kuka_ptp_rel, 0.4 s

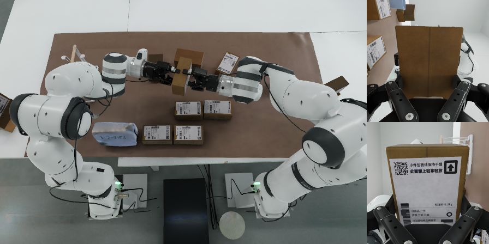R joints 39 -6 -11 -143 126 119 -60, 431 20 250, 24 97 2, 1 2 -100, 88. L joints -8 6 -11 -127 -89 90 44, 429 32 250, -27 -96 0, 1 0 100, 79. Camera -140 10 1135, 37 1 -93, -1 -100 -1

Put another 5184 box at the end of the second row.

R: PTP_REL {A1 -0.01, A2 0.62, A3 0.00, A4 0.44, A5 0.11, A6 -0.37, A7 -0.06}
R: GRIP(84.4)
L: PTP_REL {A1 0.00, A2 -0.18, A3 0.00, A4 0.00, A5 0.00, A6 0.04, A7 -0.02}
L: GRIP(39.1)
